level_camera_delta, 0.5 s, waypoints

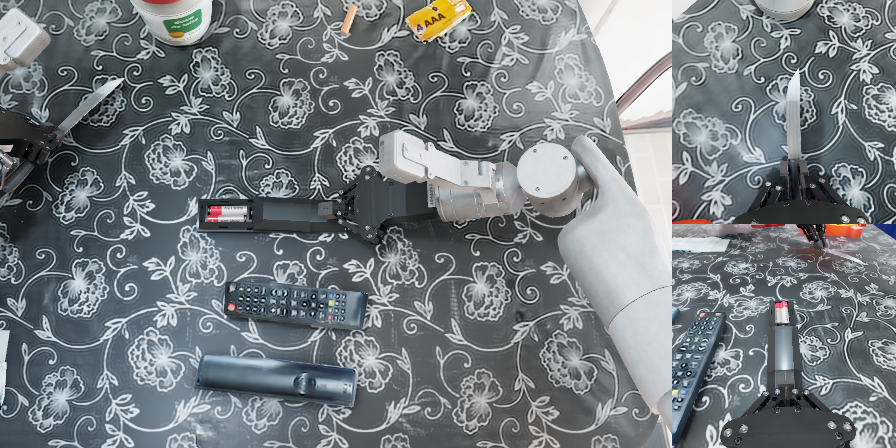R 19 851 278, -91 42 0, -1 -2 100, 0. L -317 848 369, 31 86 41, 79 0 -61, 11. Camera 878, 3 96 29, 100 -3 0

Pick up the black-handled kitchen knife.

R505512496499501497500 L500514498499500500511
